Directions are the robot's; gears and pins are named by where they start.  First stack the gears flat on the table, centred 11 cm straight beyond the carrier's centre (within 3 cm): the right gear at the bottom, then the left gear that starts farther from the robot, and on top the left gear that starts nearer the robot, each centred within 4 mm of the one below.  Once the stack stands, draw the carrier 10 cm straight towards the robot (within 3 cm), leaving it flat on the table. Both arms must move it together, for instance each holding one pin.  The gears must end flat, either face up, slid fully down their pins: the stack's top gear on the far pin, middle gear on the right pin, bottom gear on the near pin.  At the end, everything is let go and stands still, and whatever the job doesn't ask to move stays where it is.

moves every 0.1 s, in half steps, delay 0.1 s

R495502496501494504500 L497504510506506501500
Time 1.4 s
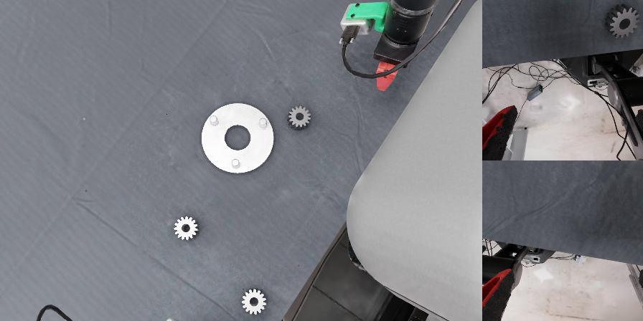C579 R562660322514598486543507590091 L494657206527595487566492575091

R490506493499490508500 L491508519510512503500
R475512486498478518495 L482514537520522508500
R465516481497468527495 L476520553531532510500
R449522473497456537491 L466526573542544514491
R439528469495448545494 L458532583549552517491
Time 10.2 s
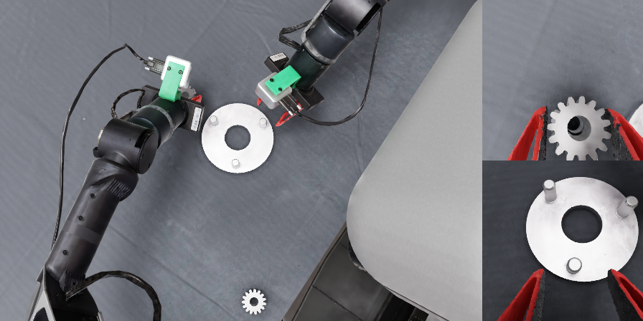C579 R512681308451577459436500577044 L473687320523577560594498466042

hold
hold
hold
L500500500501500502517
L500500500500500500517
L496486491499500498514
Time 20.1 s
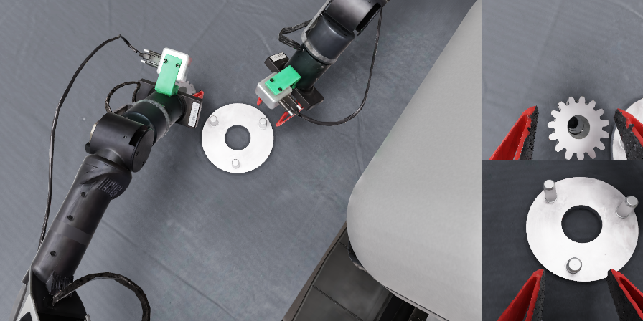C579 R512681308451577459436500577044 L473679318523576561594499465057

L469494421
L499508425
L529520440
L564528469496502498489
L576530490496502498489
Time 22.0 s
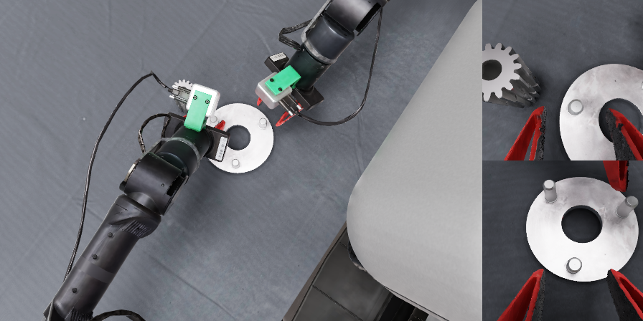C579 R512681308451577459436500577044 L485683306523576560594499466045

R481538484 L509540516
R479548478 L512548521
R488542479 L510538517
R493526480 L508524511
R496512488498498501477 L503510508501500502478
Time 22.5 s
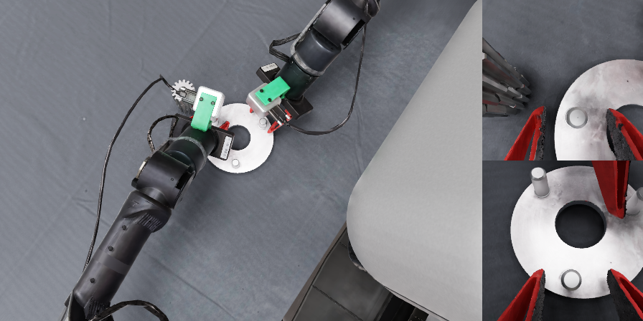C579 R509689306451577460437500577044 L487692309524577560594498466045

R497506492498498501477 L501502504501500502478
R498502494498500501474 L500500503500500500474
R499502496498500501485 L500498503500500500485
R507500493500500500493 L505500497500500500493
R515500490500500500495 L513500491
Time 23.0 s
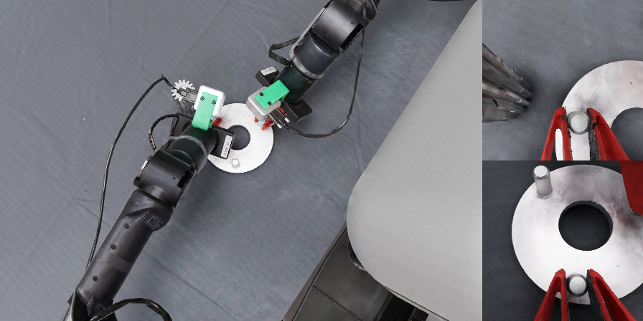C579 R509690305451577459436500577014 L486693309523576560594499466014

R531502478500500500495 L528500478
R546500465498500501495 L546500468
R561502455497498500504 L560500457500500497505
R570502450 L569500452
R567502453 L567502453
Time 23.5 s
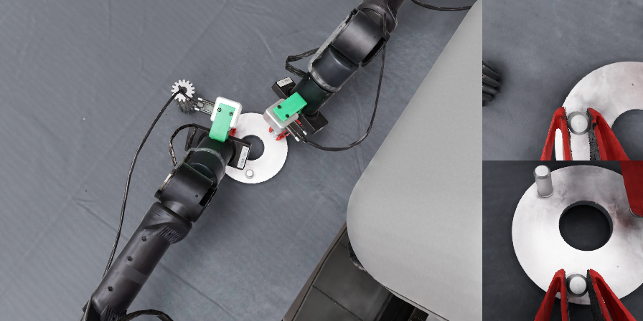C579 R519690298450577460436499577014 L496693302521576561594500467014

R562502459 L560500460
R549502468 L544500469
R538500473 L536500475
R525500483 L525500483
R518500487 L516500488
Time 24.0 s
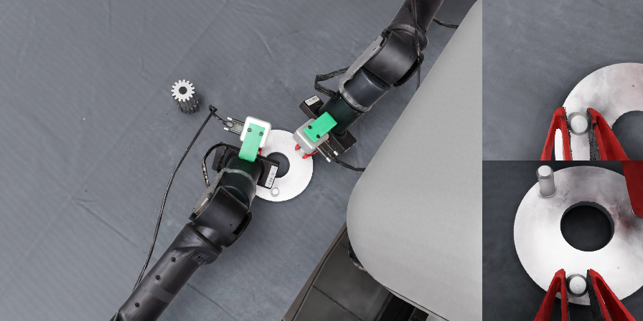C579 R528690291451577459436500577014 L506693296522576561594500466014

R510500493500500500506 L508500494500502500507
R507500495 L505500497
R503500498499500498522 L502500496500500500522
R503500498499500498522 L500500497500500500522
R504486502500498500515 L498488494500502500516
